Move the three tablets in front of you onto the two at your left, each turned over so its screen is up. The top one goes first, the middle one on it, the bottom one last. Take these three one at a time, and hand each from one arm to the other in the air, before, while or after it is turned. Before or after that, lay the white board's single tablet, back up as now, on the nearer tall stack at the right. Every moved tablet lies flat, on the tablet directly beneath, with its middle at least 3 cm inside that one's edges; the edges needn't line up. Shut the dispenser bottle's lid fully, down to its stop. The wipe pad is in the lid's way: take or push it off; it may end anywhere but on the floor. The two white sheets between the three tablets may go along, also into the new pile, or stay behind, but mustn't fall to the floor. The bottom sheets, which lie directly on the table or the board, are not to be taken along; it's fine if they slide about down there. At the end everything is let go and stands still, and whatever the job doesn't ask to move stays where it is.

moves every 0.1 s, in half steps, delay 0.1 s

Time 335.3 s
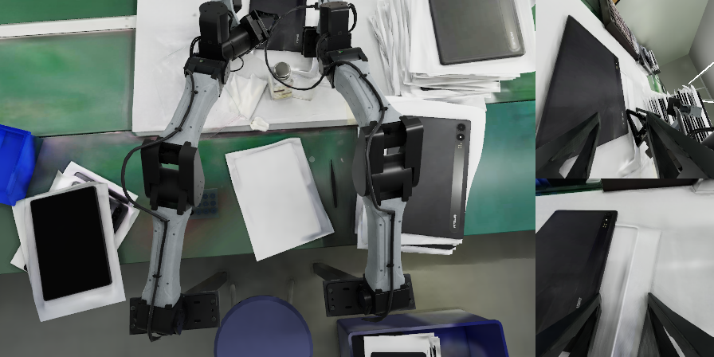C579 R532681385494564576600504504059 L501666383568530567553417484060

R491516490495496502500 L481448505507504483494
R493516491493496501500 L474452509506502485495
R493518491493496501500 L470456509506500485493
R495518491493496501500 L470462509505500485495
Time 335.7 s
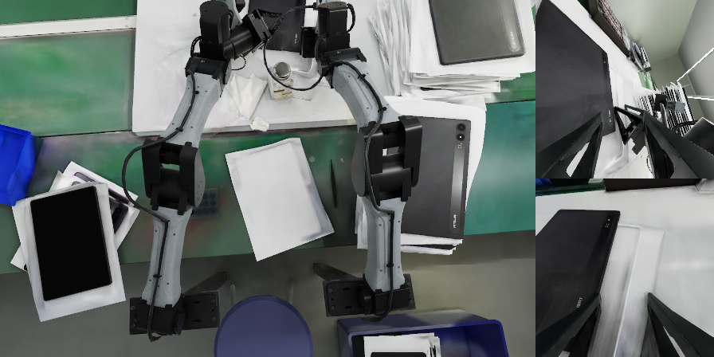C579 R531681385494564576600505504059 L503663381574525563545413482051

R495518491493496501500 L472468510505500489500
R495518491493496501500 L474470510505498493500
R495516491493496501500 L476474511506496496500
R495516491493496501500 L476474511508496497500
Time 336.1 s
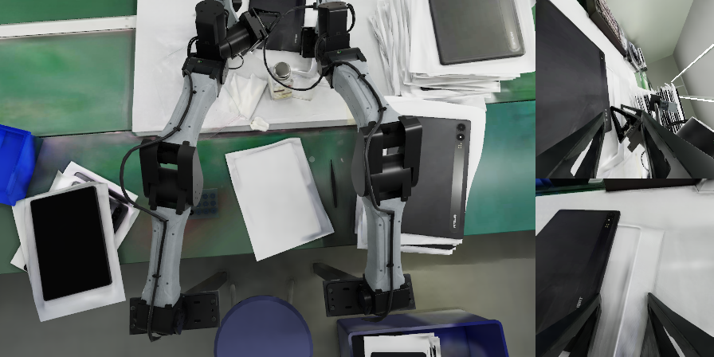C579 R531681385494564576600505504059 L503662381575523562541411482049

R495516491493496501500 L476474511507496499500
R495516491493496501500 L476476511507496499500
R495516491493496501500 L474478510507496499500
R495516491495496502500 L474478510507496499500
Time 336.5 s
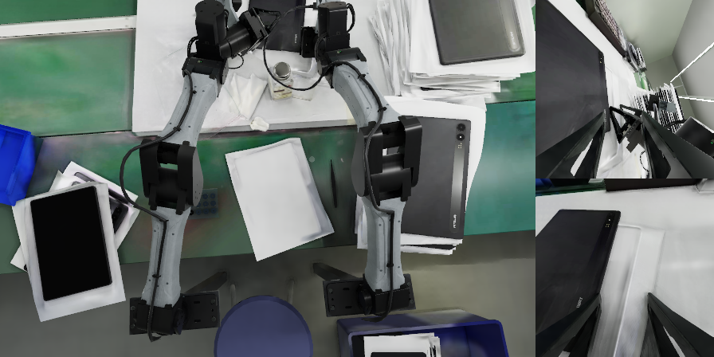C579 R531681385493564576600505505059 L503661381576522562541410482049

R495516491495496502500 L474478510507496499500
R495516491495496502500 L473480512507496499500
R495516491495496502500 L473480512506494501500
R495516491493496501500 L476482511504496500500
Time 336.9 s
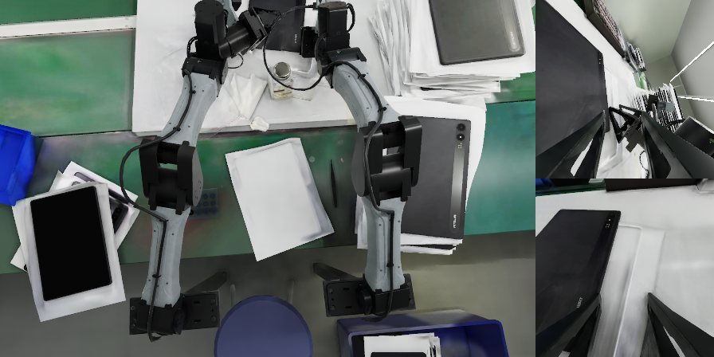C579 R531681385493564576600505505059 L502661382576521562540410481049

R495516491493496501500 L481482509504496500500
R495516491495496502500 L483482508504496500500
R497516492495498502500 L486482507504496500500
R498516490495498502500 L483482508504496500500
R498516490495498502500 L483482508504496500500
R498516490493498501500 L485482509504496500500
R498516490493498501500 L485482509504496500500
R498516490493498501500 L485482509504496500500
R498516490495498502500 L486482507504496500500
R498516490495498502500 L483482508504496500500
R498516490495498502500 L486482507504496500500
R498516490495498502500 L486482507504496500500
R498516490493498501500 L486482507504496500500
R498516490493498501500 L486484507504496500500
R501514494495498502500 L479488513509492515500
R504512495495498502500 L473492517513488530500
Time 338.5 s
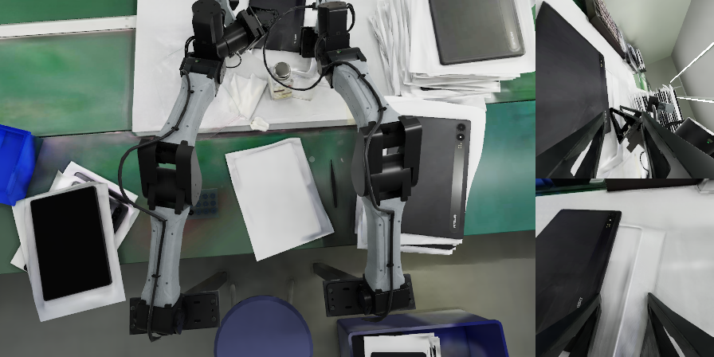C579 R531681385493564576600505505059 L501661382575521562540410481049

R508510497495498502500 L470496520517486542500
R512506498495498502500 L467496521519484547500
R512508498 L467498521519484552500
R514508497 L468506519516482555500
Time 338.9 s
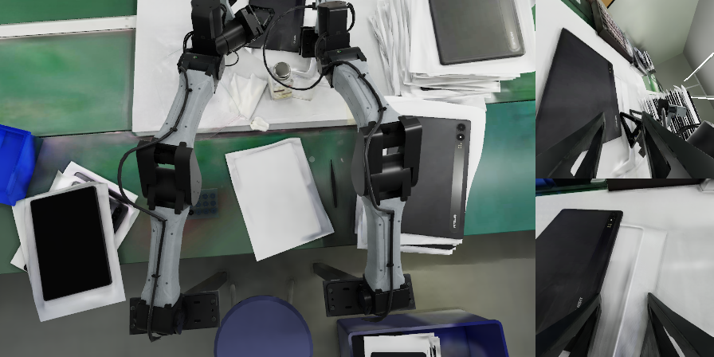C579 R531681385492565576600506506059 L498662384567529568555419479049

R514508497 L469506517516482555500
R514508497 L469512517515482557500
R514508497 L474526515514484558500
R514508497 L476526516516484559500
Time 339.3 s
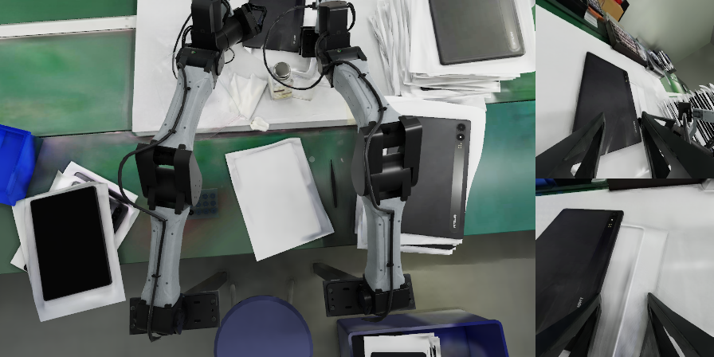C579 R530681385491565576600506507059 L492663387553538575574436479049

R514508497 L473534517515484561500
R514508497 L471540518512482562500
R514508497 L468540519513482560500
R514508497 L469534517511484555500
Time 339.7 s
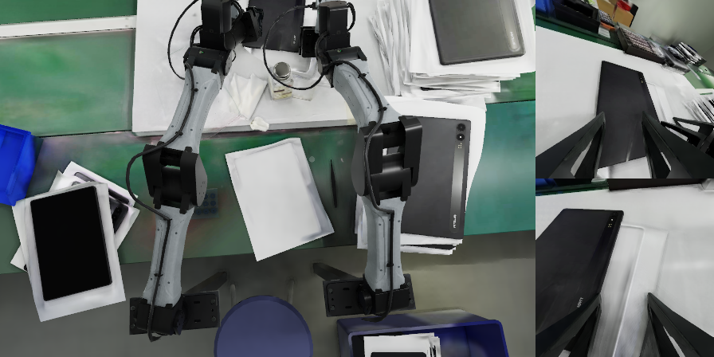C579 R530681385491565576600506507059 L488668390535544583591463482049

R514508497 L473524512510486548500
R514508497 L478516510507490534500
R514508497 L484514506504494521500
R514508497 L491514505503496512500
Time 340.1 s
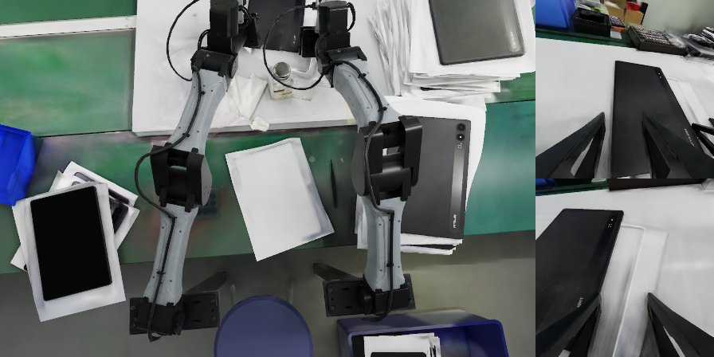C579 R530681385491565576600506507059 L485672392523547585597479485049

R514508497 L494514504502498510500
R514508497 L496514505503498508500
R514508497 L496514505502498505500
R514508497 L497516503
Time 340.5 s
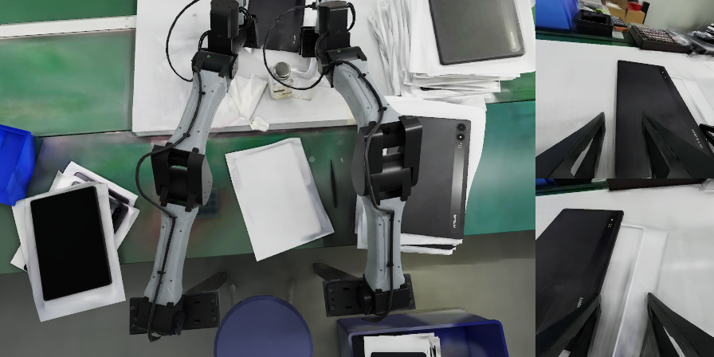C579 R530681385491565576600506507059 L485673392522546586597480486049

R514508497 L497514501
R514508497 L499508502
R514508497 L499508502
R514508497 L499506502
